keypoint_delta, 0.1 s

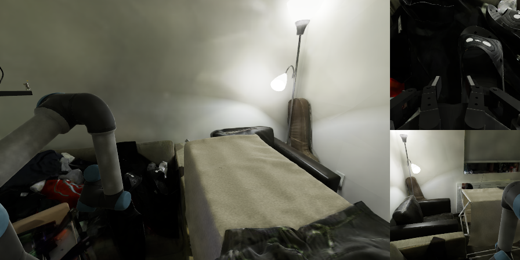R -505 603 857, -15 66 73, 96 27 -4, 38. Camera 447, -1 33 95, 100 3 0

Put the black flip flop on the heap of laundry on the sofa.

R502498500504501500496499500
